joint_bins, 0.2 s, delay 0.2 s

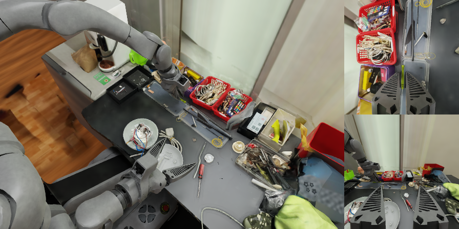R joints -144 3 10 -167 4 -24 8, 351 -259 239, 93 2 -37, 2 -100 2, 119. L joints -29 -8 153 -55 -89 23 -25, 649 0 40, 28 -11 -95, -96 -7 -27, 17. Camera 93 -467 955, 41 38 -83, 69 -72 1

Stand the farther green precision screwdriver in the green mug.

128 128 128 128 128 128 128 252 134 131 119 133 139 132 127 36
